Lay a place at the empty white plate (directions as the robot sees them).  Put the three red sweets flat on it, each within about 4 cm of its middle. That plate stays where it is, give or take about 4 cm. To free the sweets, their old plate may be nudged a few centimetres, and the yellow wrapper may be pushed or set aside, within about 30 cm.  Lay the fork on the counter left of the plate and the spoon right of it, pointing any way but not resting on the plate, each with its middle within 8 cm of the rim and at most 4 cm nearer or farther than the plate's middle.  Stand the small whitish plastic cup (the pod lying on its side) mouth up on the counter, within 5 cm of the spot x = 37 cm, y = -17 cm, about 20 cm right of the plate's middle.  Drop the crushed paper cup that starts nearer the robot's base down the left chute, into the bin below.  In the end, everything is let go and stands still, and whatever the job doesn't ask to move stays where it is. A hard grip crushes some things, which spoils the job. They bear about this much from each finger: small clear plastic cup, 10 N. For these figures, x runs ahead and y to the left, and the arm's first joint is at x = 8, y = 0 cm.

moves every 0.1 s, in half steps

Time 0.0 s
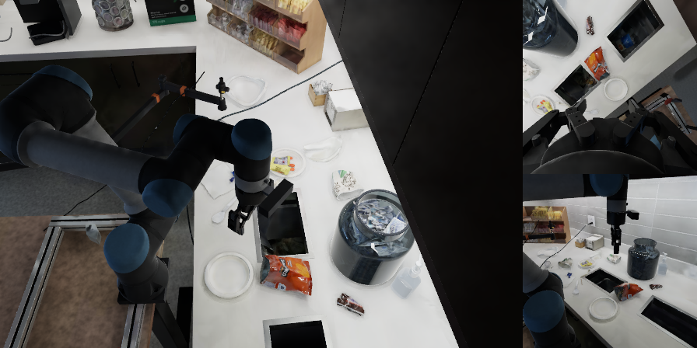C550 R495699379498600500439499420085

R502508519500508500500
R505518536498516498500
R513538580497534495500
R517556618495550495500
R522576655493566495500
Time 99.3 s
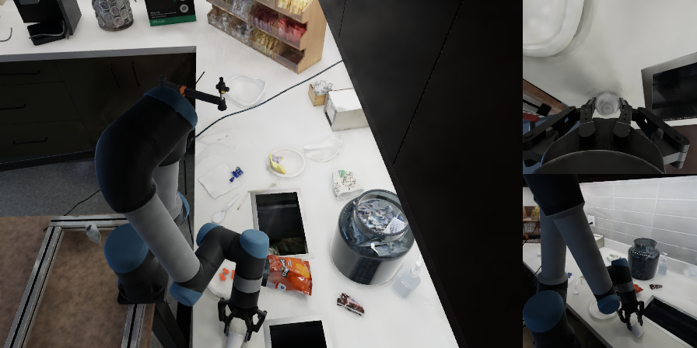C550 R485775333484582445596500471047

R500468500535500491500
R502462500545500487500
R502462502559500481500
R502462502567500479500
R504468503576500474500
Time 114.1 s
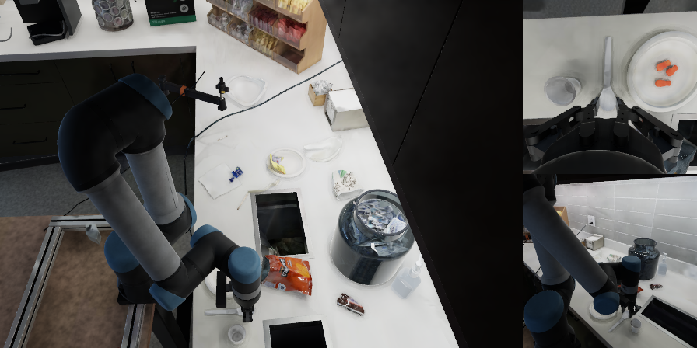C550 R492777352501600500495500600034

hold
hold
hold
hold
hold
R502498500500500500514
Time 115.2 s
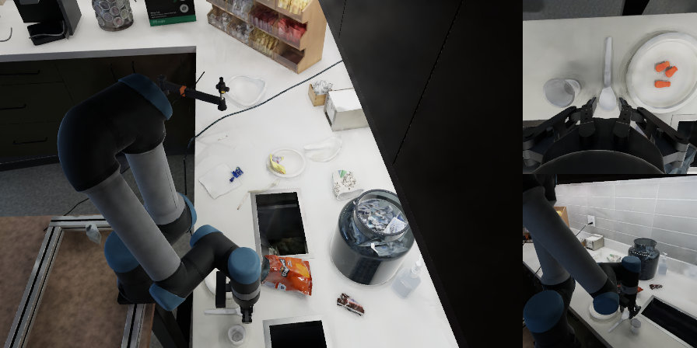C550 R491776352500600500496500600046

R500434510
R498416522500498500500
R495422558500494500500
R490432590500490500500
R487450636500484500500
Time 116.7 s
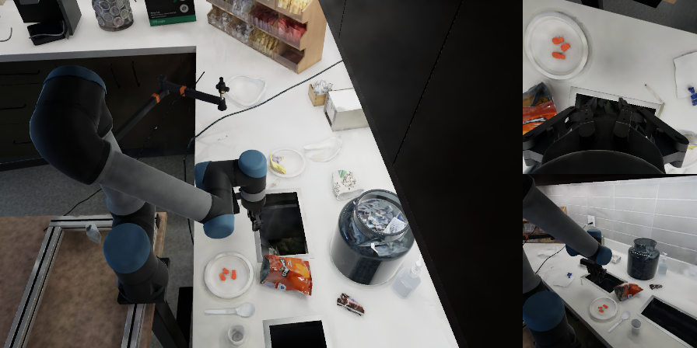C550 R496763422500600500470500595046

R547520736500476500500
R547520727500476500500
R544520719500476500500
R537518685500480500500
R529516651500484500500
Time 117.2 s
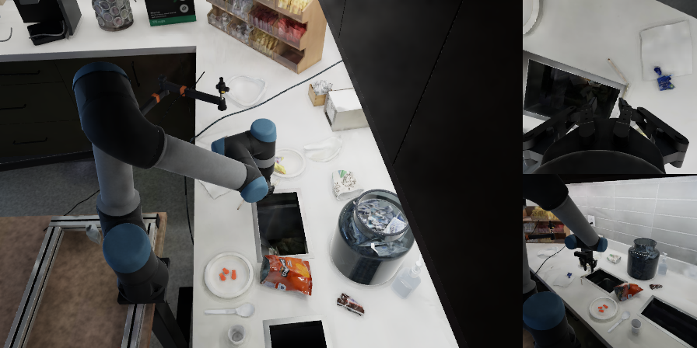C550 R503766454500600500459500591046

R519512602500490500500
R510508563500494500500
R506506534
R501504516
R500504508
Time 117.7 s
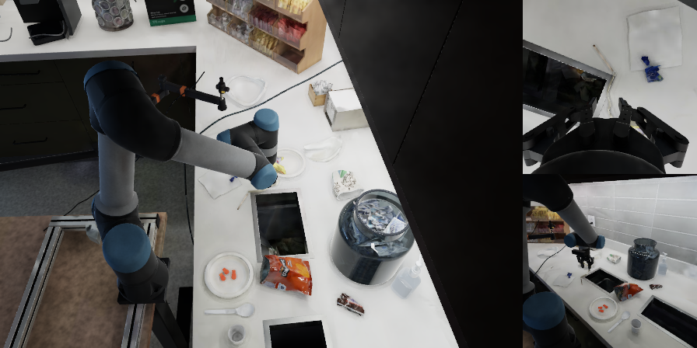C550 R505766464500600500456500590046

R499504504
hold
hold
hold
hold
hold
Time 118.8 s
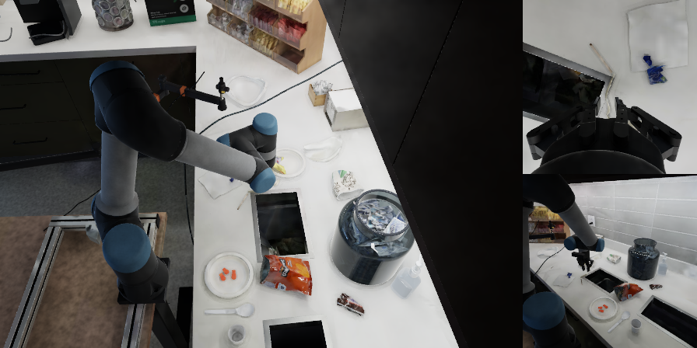C550 R504772464500600500457500590031

R497552495
R499536496
R499524496
R499514496
R499508496
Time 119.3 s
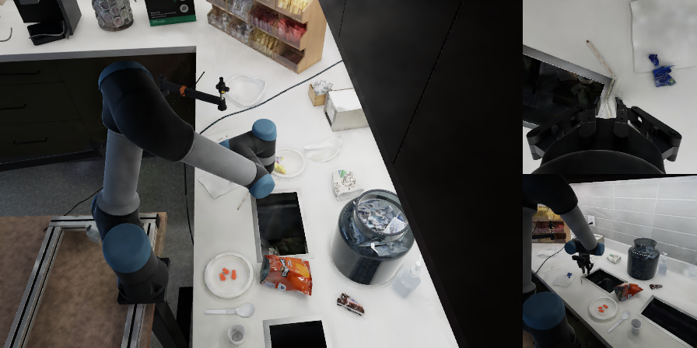C550 R504777464500600500457500590031

R500504498
hold
hold
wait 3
R500500500500500500470
R500500500500500500470
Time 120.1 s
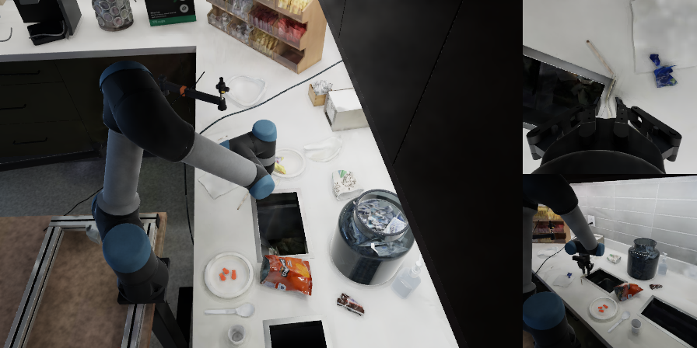C550 R504777464500600500457500590030

R500500500500500500470
hold
R500500500500500500483
hold
hold
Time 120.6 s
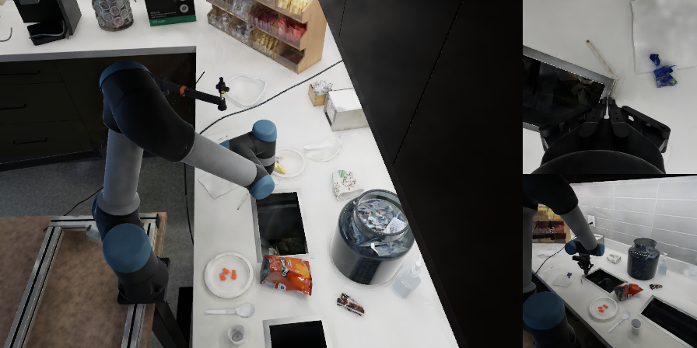C550 R504777464500600500457500590004

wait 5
R500490500
R500480500
R500462500
R500446500
R502438500
R502438500
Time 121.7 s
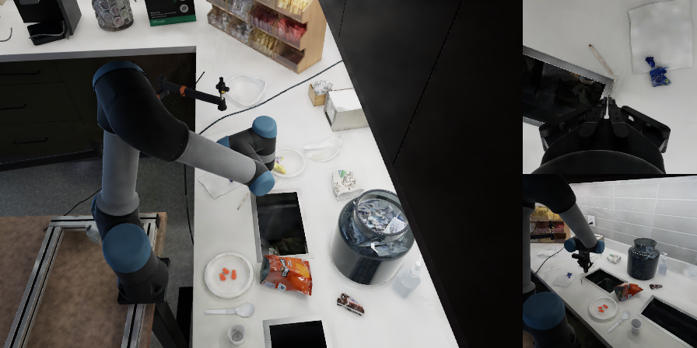C550 R503773463499600500457500590004

R502450500
R502464502
R504478503
R504486503
R504490503
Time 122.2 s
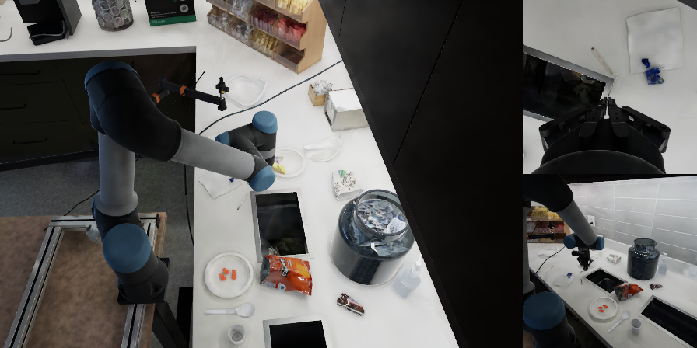C550 R503768463499600500457500590004

R502492502
R502492502
R502494500
hold
hold
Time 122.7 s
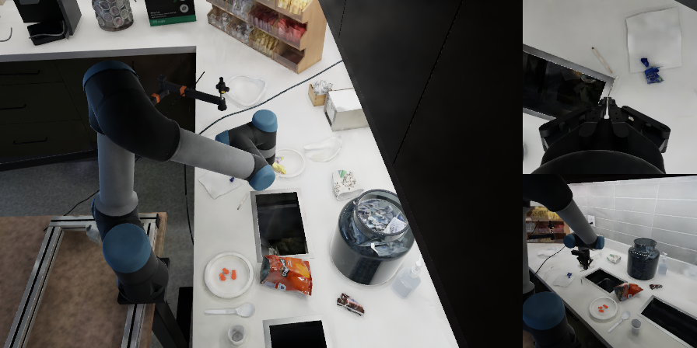C550 R504767463500600500457500590004

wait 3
R479502492500504500496
R459500482500508500496
R418500459500516500496
R383498440500524500496
R366498404500532500496
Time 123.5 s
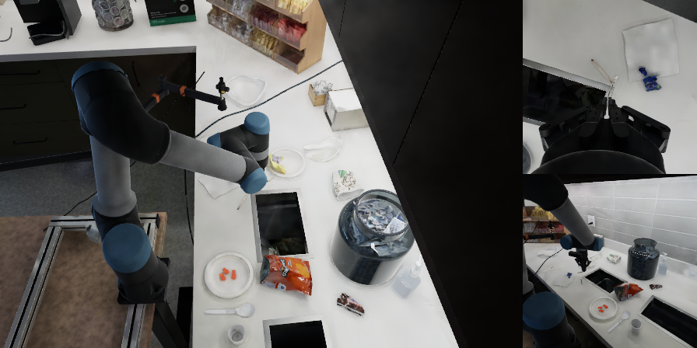C550 R496767459500600500462500593004

R359498376500536500496
R381500340500538500496
R402502315500538500496
R422506295500536500496
R435508285500536500496
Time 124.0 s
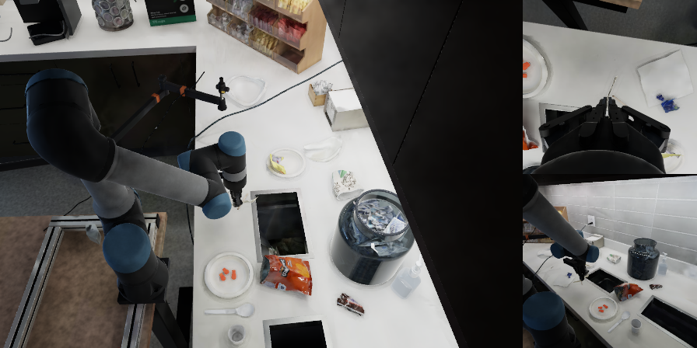C550 R480766435500600500481500598004

R444514299500532500496
R451520315500530500496
R462538364500522500496
R472552405500516502496
R483558444500508502496
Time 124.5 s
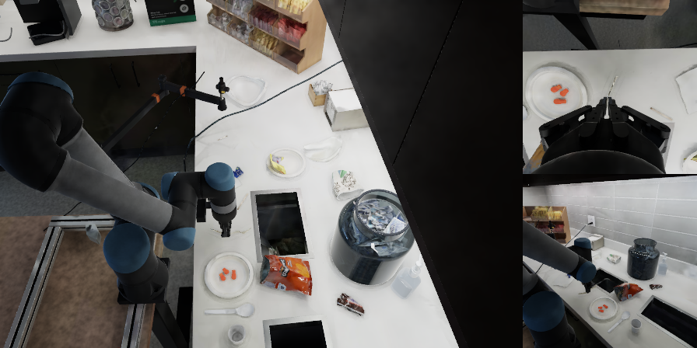C550 R474769411500600500494500600004

R490558469
R493544484
R493530493
R495518497
R494510499
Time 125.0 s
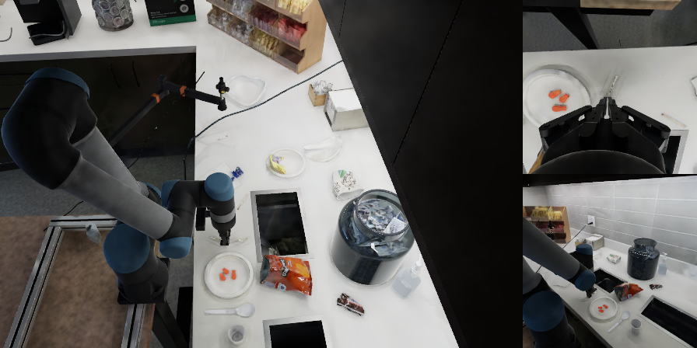C550 R473775408500600500495500600004

R496508499
R496506499
R496504499
R496502499
hold
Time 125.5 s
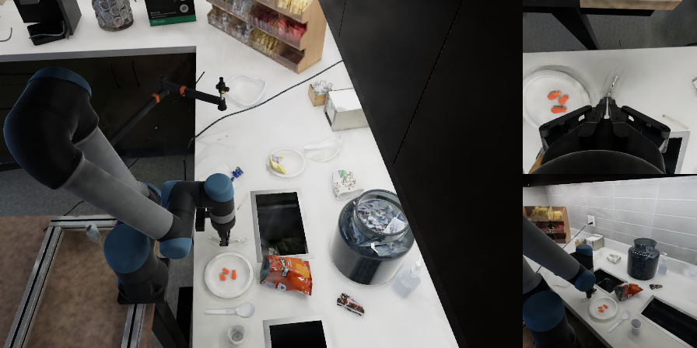C550 R472776408500600500495500600004

hold
hold
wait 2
R502498500500502500524
R502498500500502500524
R502498500500500500524
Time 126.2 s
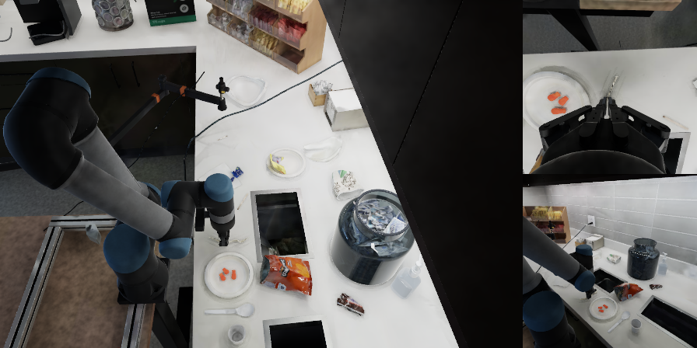C550 R472776408499600500496500600010

R502498500500500498524
R502482500500500498513
R502466500
R508436500
R513412496
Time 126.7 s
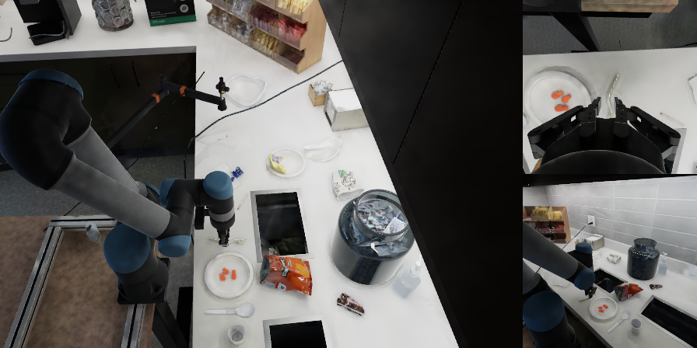C550 R472772408500600500496500600028

R527390495
R540376492
R551368492
R559364489
R555380491
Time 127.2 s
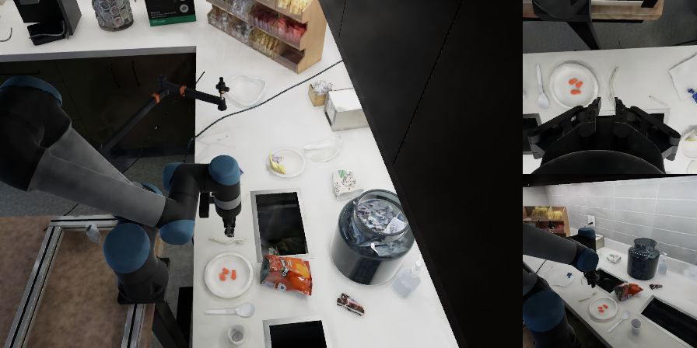C550 R479754407500600500496500600028

R549396491
R534428494
R521456496
R513476498
R506488499
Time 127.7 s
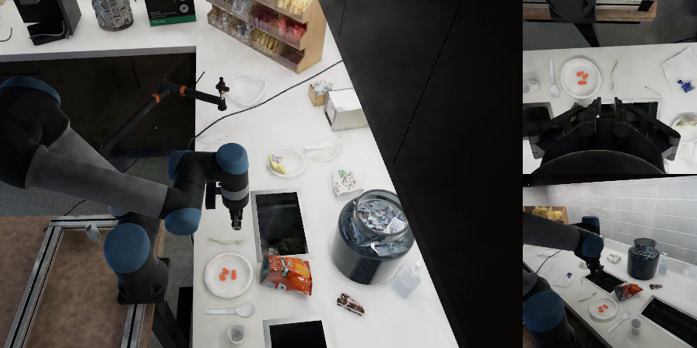C550 R483744406500600500496500600028

R504494501
hold
hold
hold
hold
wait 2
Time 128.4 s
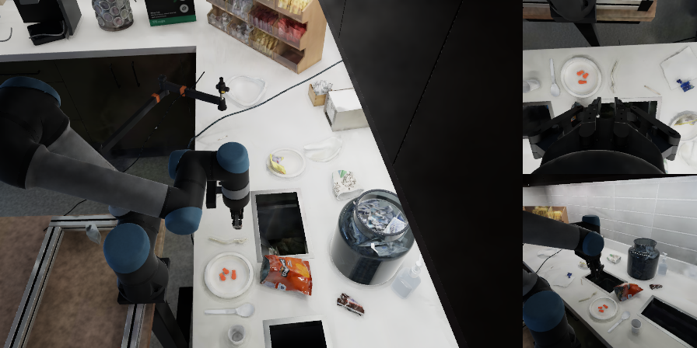C550 R484743406500600500496500600028

R498502500500500500540
R498502500500500500540
R498502500500500500540
R498502500500500500540
R500502500500500500540
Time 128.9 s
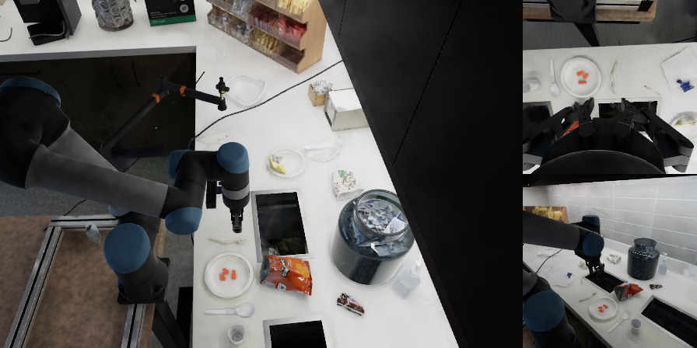C550 R484743406500600500496500600062

R500502500500500500530
R500500500500500500517
R500500500500500500517
R500500500500500500506
hold
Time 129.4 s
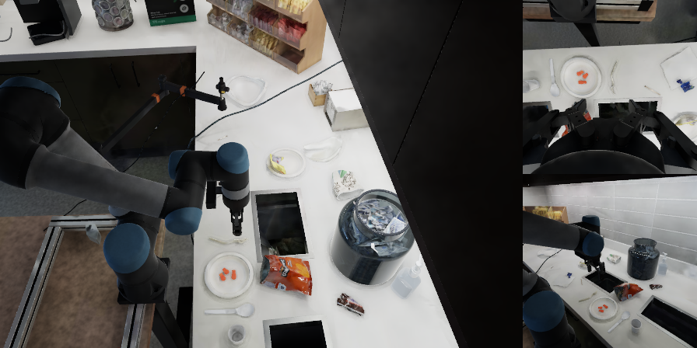C550 R484743406500600500496500600085

hold
hold
hold
hold
hold
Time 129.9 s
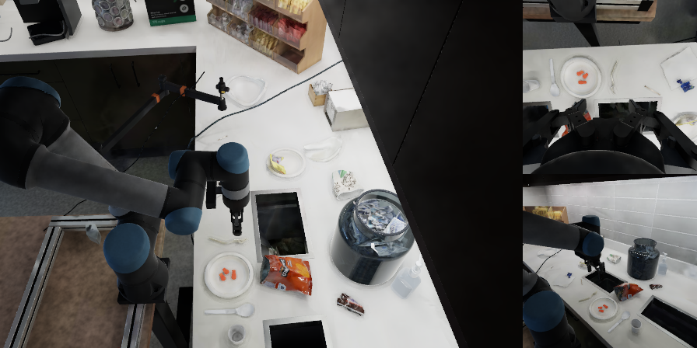C550 R484743406500600500496500600085

hold
hold
hold
hold
hold
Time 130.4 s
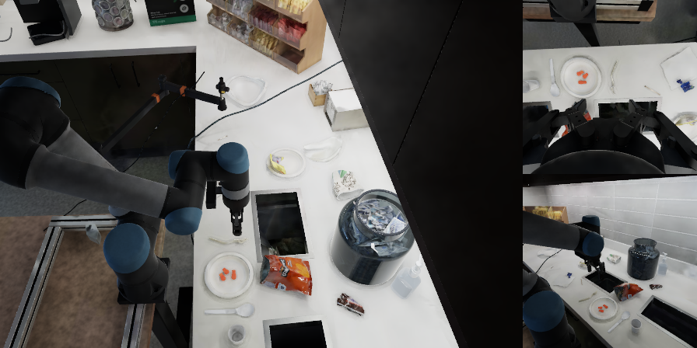C550 R484743406500600500496500600085

done
